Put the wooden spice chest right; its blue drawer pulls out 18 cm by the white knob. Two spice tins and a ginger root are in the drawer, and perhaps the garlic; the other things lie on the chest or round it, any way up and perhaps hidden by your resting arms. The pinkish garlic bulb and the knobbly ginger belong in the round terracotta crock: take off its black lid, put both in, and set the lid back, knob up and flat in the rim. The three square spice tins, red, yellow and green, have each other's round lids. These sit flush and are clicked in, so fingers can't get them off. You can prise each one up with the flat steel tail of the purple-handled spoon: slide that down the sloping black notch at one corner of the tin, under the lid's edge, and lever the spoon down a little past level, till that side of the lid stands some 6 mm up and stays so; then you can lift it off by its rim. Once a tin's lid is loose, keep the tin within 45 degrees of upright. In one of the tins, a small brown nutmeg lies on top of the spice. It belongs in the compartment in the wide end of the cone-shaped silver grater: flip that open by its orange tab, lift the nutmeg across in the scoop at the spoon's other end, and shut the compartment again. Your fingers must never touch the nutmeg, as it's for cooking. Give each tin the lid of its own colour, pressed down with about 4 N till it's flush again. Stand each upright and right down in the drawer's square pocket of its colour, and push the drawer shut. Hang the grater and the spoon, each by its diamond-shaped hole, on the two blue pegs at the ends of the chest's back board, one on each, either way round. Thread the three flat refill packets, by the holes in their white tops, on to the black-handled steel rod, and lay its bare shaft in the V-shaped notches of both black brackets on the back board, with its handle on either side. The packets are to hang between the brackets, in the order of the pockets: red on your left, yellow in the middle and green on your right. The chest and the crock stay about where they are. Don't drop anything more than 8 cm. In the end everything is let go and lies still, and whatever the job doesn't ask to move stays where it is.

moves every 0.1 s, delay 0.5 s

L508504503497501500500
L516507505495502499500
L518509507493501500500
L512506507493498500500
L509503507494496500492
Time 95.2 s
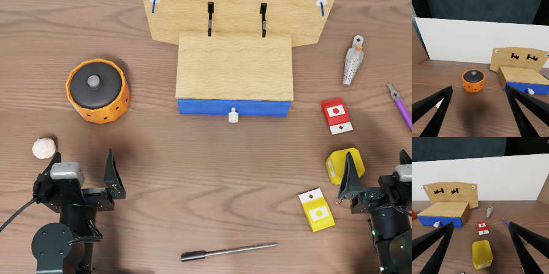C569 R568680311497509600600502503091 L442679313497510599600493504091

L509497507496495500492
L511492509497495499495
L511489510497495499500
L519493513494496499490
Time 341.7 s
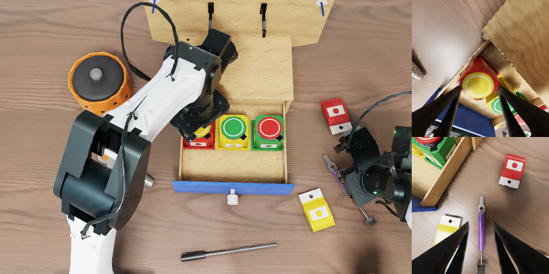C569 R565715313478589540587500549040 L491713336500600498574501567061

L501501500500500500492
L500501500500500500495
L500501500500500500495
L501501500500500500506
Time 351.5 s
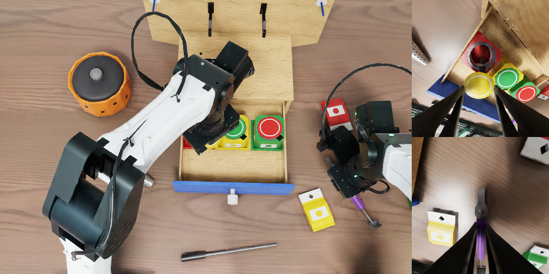C569 R565722311495600507587500549013 L495706327502600503581496558051

R440431525524493526490 L468500490520544502500
R441436520521493526490 L472507487519545502500
R442441515518493526490 L476512486518546501500
R441447515517493525490 L482516485519547500500
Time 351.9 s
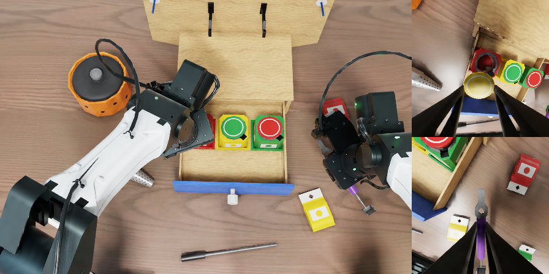C569 R554707317484595526583499556013 L483705328513595527596481519051

R441453516516493524490 L488515487521548498500
R439464516515493524490 L496511490523548497500
R438477514513493523490 L502508493525547497500
R435487514511492522490 L506508493522541497500
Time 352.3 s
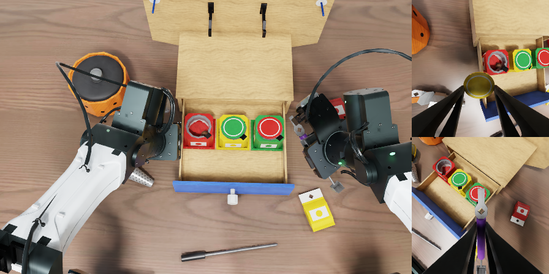C569 R537692324461580546577501564013 L473707327526589538596482477051

R433488516512492522490 L507507490518535498500
R434490517513492522490 L507503490512524498500
R437497516511492520490 L506500491508515498500
R450513511506494514490 L503500493505508497500
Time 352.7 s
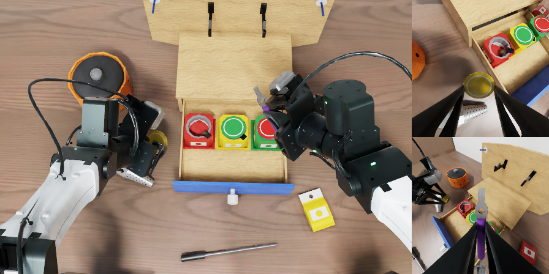C569 R517677333440552560570499571013 L468711328544580542578490438051

R459519509504495511490 L501500494503504497500
R475515508502498508490 L500501494502503497500
R487514508500500505490 L500502493501502498500
R495502508500501504490 L500502494
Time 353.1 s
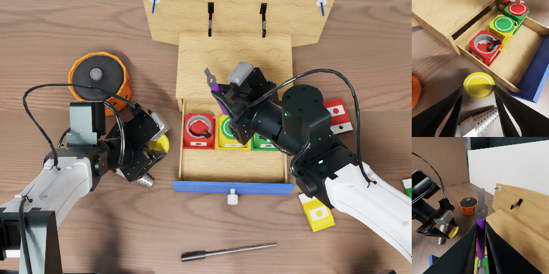C569 R493673340423520561562496579013 L469713327555574538558499418051

R496495506500501504490 L500500497
R497492505500501503490
R497492505500501503490 L499498501
R497492505500501503490
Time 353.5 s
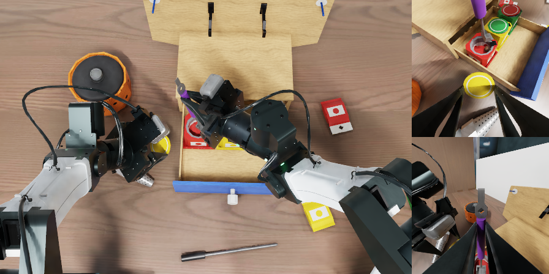C569 R484684341419513557557498582013 L470713326557573538555500417051

R497492505499501503490
R497492504500501503490
R497491504
R497492503
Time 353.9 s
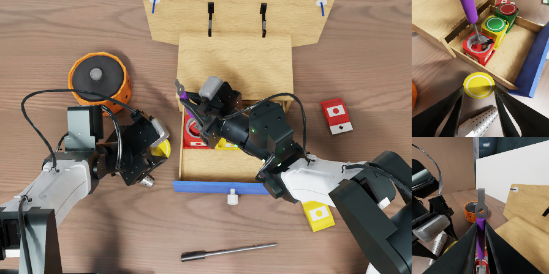C569 R484684341419513557558497582013 L470713325558572537554499416051

R498494503
R499497501
hold
hold
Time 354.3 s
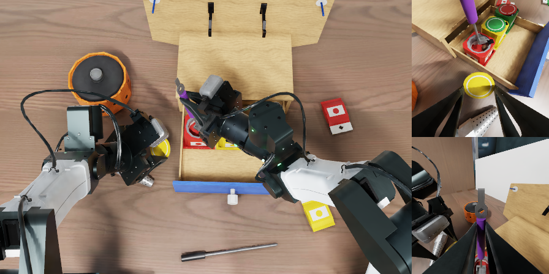C569 R483684341419512558558499581013 L470713325559572537554499416051

hold
R500504500499500499490
R500507500
R500509501498500498490
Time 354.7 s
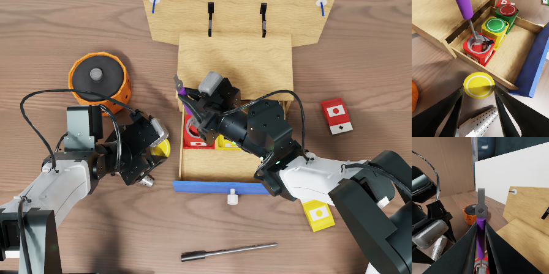C569 R483682342419510558559499581013 L470713326559572537554499416051

R499510501
R500510501498500498490
R500511501
R500507500
R500508500498500499490
R500507500
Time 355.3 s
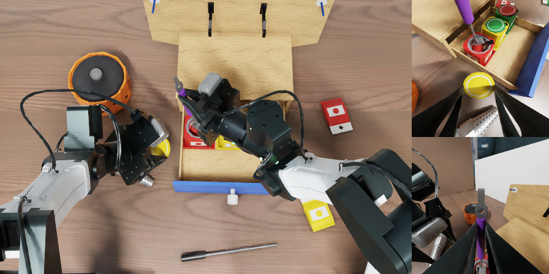C569 R483684342419512558559500581013 L470713326559572537554499416051

R500506500
R500504500
hold
hold
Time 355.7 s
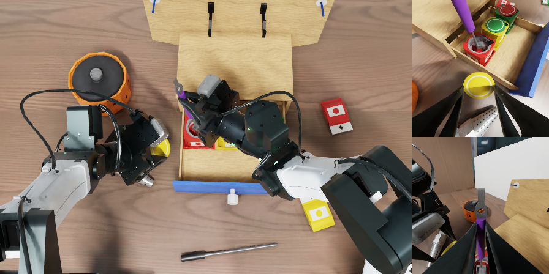C569 R483687342420514558559501581013 L470713326559572537554499416051

hold
R499503500
R498506500501499500490
R497508500501499501490
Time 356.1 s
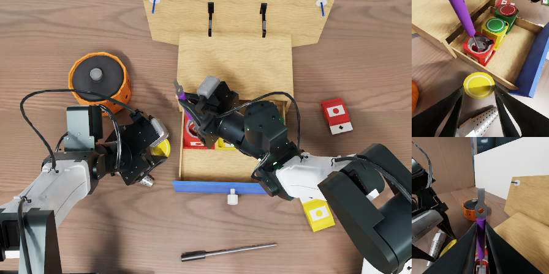C569 R483689343420515558559501581013 L470713326559572537554499416051

R497509500501499501490
R496509500501498501490
R496509500501498501490
R497506500
R498503499
hold
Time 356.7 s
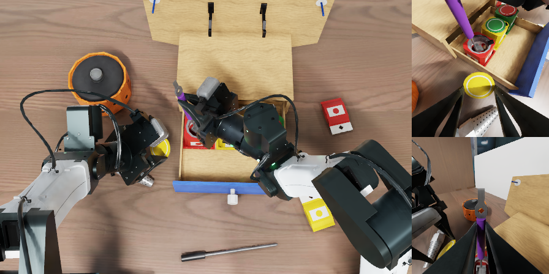C569 R482691343419513558558501581013 L470713326559572537554499416051

hold
hold
R499500498
hold
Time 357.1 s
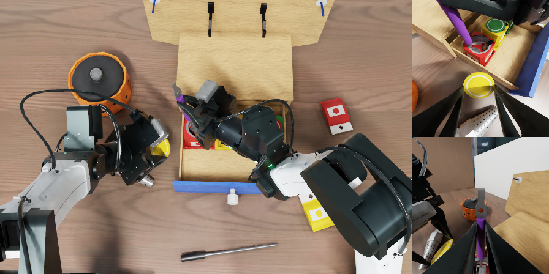C569 R482693344419512558558500581013 L470713326558572537554499416051

hold
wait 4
R503500500
R505500500500501499490
R506501499
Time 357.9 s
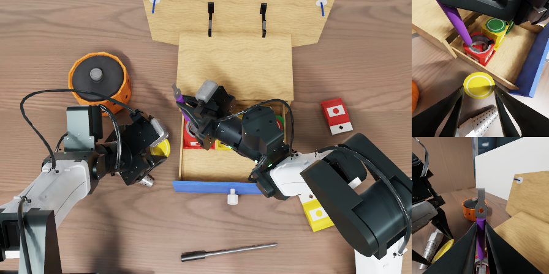C569 R481693343419512557558500582013 L470713326558572538554500416051

R507500497500501498490
R507501497
R507500497
R507500497
R507500497
R507500497
R507501497
R506499497
R504499498
R502498500
R501498501
R501498501
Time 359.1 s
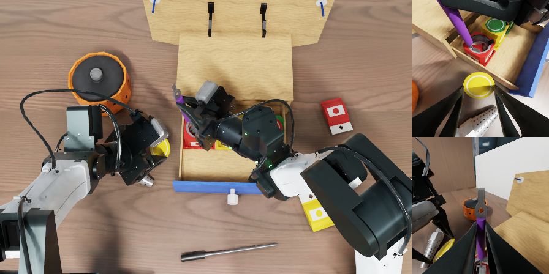C569 R482693343419512557557500582013 L470713326558572538554500416051

R501498501
hold
R503500500
R505501499499501499490
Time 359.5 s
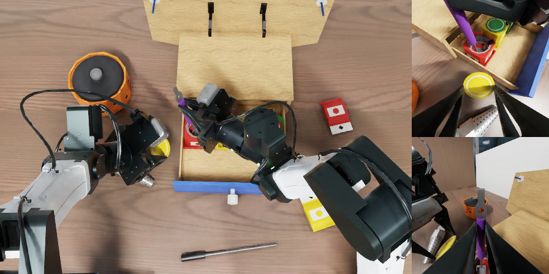C569 R482693342419513557557500582013 L470713326558572538554500416051

R506501498
R506500499500501499490
R504500500
R503501501
R502501501
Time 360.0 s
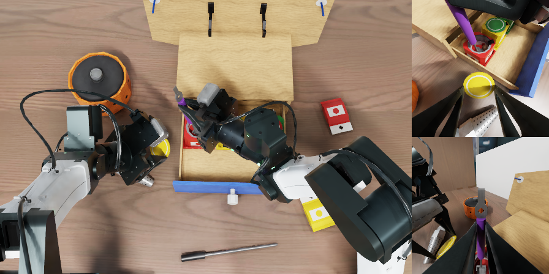C569 R483693341419514557557500582013 L470713326558572538554500416051

R502501501
R502501502
R501500501
hold
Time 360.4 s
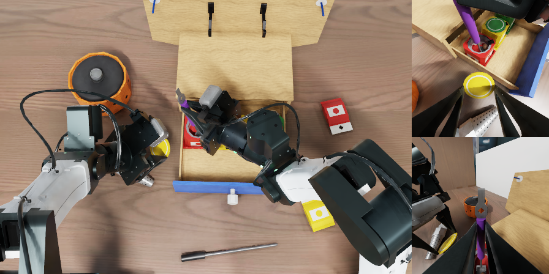C569 R484693340419514557557499582013 L470713326558572538554500416051

hold
hold
hold
hold
hold
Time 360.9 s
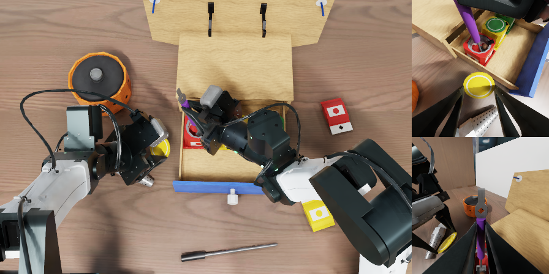C569 R484693341419515557558499582013 L470713326558572538554500416051

hold
R497500501499500498490
R494501501498500496490
R492499503498499496490
R490498505498500496490
R490498506498500495490
R490498506499500495490
R490498506499500495490
R490498506499500495490
R489498506499500495490
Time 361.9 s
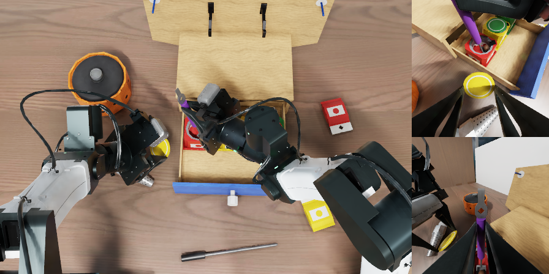C569 R484694341420520556558500582013 L470713326558572538554500416051

R489497506500500495490
R489497506500500495490
R488497506500500495490
R488496507499500495490
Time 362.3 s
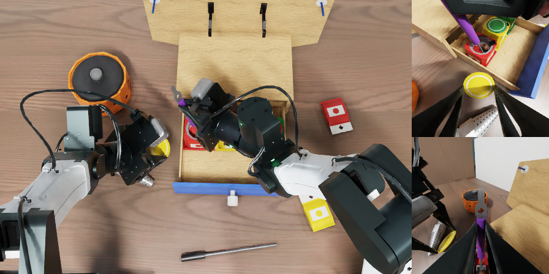C569 R482695342421528555557501582013 L470713326558572538554500416051

R487496507499500495490
R489495506501500497490
R491494504
R492494504
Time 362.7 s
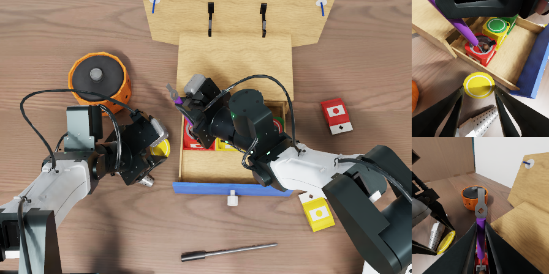C569 R480696343423536554558501582013 L470713326558572538554500416051

R492494504
R492494504
R491493504
R492495503
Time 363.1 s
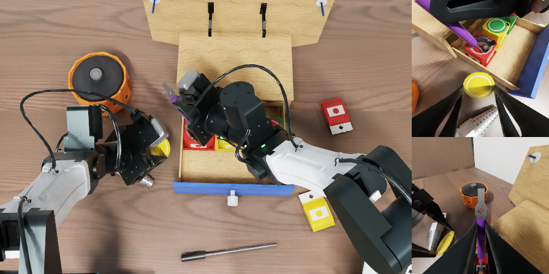C569 R479697344425541553558501581013 L470713326558572538554500416051

R495499502
R498503501
R499505501
R499505500
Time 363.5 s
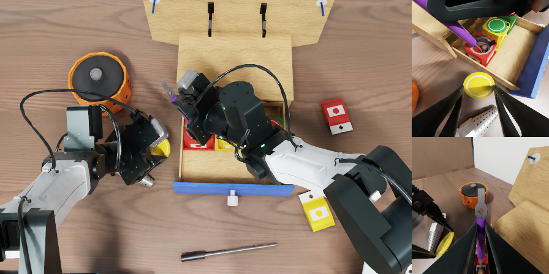C569 R478695345425540553558500581013 L470713326558572538554500416051

R500505500
R500503500
hold
hold
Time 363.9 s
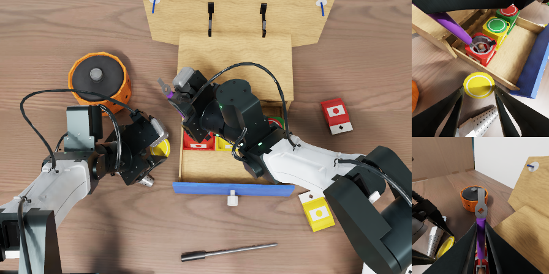C569 R477694345425538554558499582013 L470713326558572538554500416051

hold
hold
hold
R500496499
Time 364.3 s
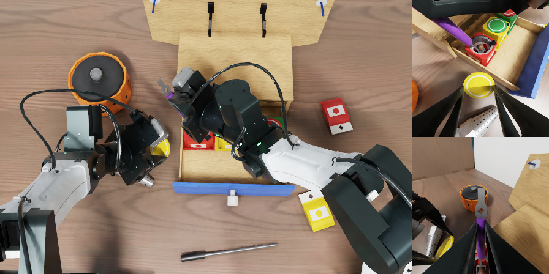C569 R477695345425539553558499582013 L470713326558572538554500416051

R500492499501500501490
R501487499
R501483499
R501478498502500503490
R500471499504500504490
R501467499504500505490
R501466498504501505490
R501467498504501505490
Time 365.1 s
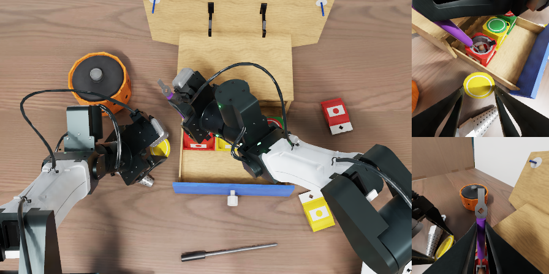C569 R477696345426541553558499582013 L470713326558572538554500416051

R501468498504501505490
R499472499501501503490
R498476500500501500490
R496478502499501498490
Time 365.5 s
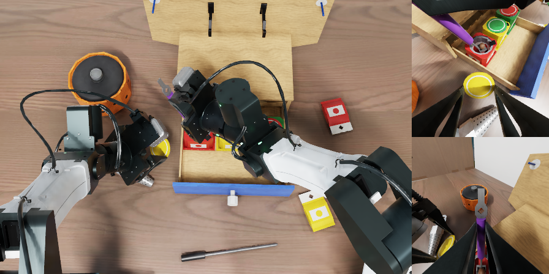C569 R478693345425540553558499582013 L470713326558572538554500416051

R495478504498500497490
R494478505499500496490
R493480506499500496490
R495484504
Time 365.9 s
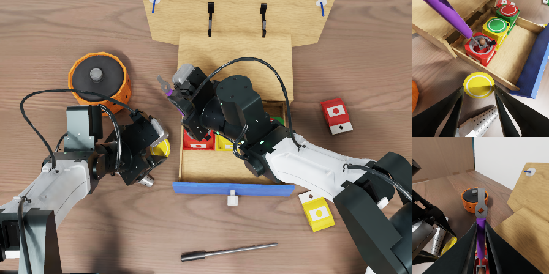C569 R477690345426541553558499582013 L470713326558572538554500416051

R495490504500500496490
R495497503497501494490
R495499503498500495490
R495499504498500495490
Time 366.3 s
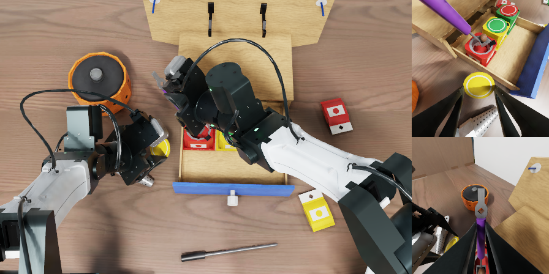C569 R476688346428549550558501582013 L470713326558572538554500416051

R496501505497500493490
R496500504498500495490
R497498503
hold
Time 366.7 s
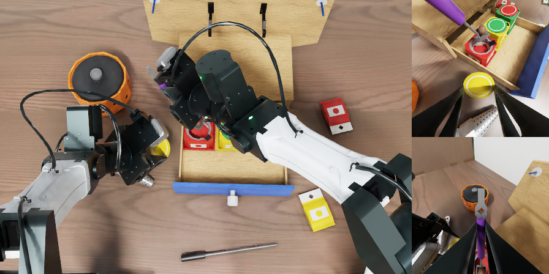C569 R474686347431554548558500582013 L470713326558572538554500416051

hold
hold
hold
hold
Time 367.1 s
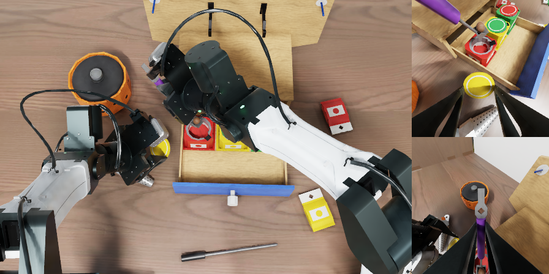C569 R473686348434560546557500582013 L470713326558572538554500416051

hold
R500501500500501500490 L491491496502498498500
R501502501 L481483491504497497500
R492502498 L464480485506496495500
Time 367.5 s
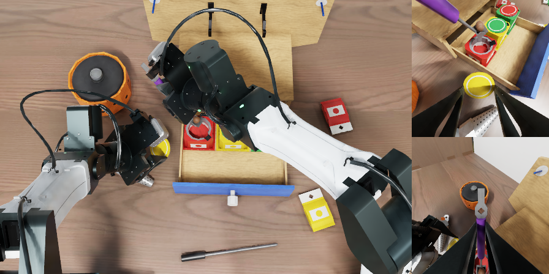C569 R473686348435560547557499582013 L470713326558572538554500416051

R482501494499500500490 L455481482508497493500
R472499491499499501490 L448491476510498491500
R469498490 L448496472512499491500
R469498490499500501490 L455510471514501491500
R469499491498500501490 L462523475515502492500
R469498491 L475527480515504493500
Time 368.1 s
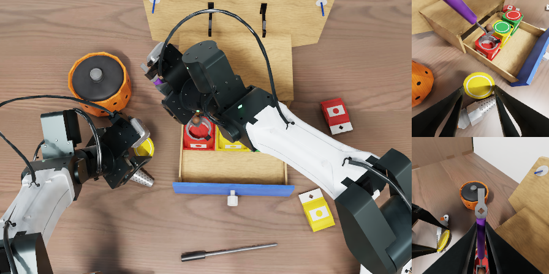C569 R470687348435560547557498582013 L456708323556569546564499423051

R469498492499501501490 L486524484514504495500
R469498492499501501490 L496511493512505498500
R469498492499500501490 L501502498510504499500
R470499492 L503497501507503499500
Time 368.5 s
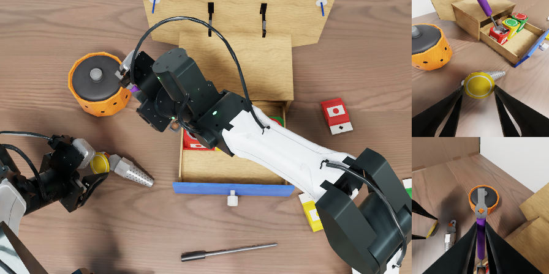C569 R458686343433560544554498584013 L436712313557561555572495431051

R469498492499501501490 L503497501504502498500
R469498491499501501490 L504498501503501497500
R469498491499500502490 L503498501502501497500
R469498492 L502499501502500497500
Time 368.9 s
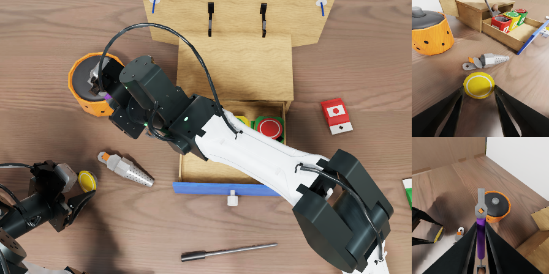C569 R446686340432560542551498586013 L432718309560555558570499429051

R469499492498500501490
R473497492499501502490
R477493491500501504490
R489495494501501506490
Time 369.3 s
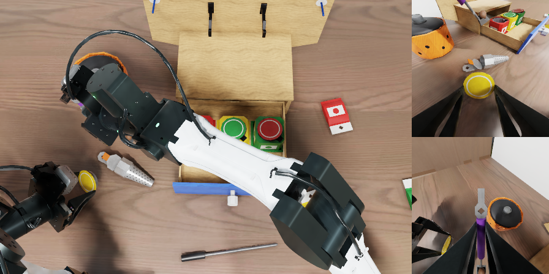C569 R436685337431560541549498587013 L432718309561553559570500428051

R498499497502502507490
R506507499502502508490
R513514496501502506490
R514503495502501507490
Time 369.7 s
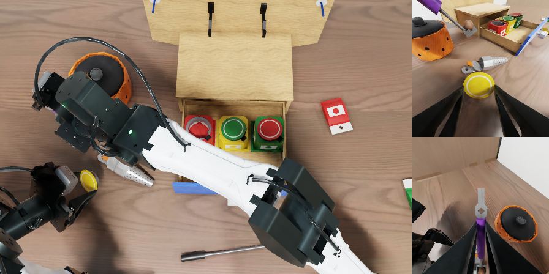C569 R425684332429559539547498588013 L433717309562551560569500428051

R513489496503501509490
R513482496504501511490
R514483496504501511490
R513488497502501507490
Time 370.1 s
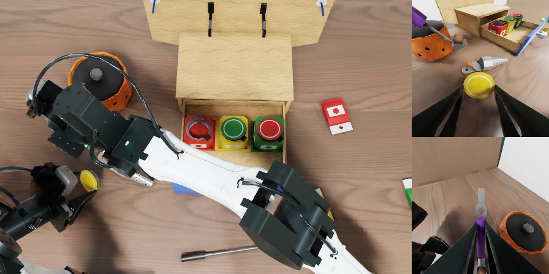C569 R422689332425551541547498588013 L433717309562551560570500428051

R511490497500501504490
R509486499499501503490
R508484499500501503490
R507483499500501503490
